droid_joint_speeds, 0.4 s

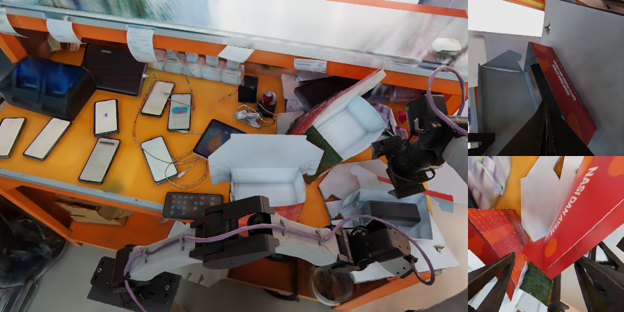R joints 10 96 83 -64 -3 71, 349 -242 181, 22 9 -97, -84 -48 -24, 87. L joints -74 141 101 6 -27 72, 249 -281 83, 64 -58 -49, -38 32 -87, 0. Camera -97 37 812, 54 12 -83, 22 -97 0

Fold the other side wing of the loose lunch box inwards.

[0.00, 0.00, 0.00, 0.00, 0.00, 0.00, 0.03, 0.00, 0.00, 0.00, 0.00, 0.00, 0.00, 1.00]
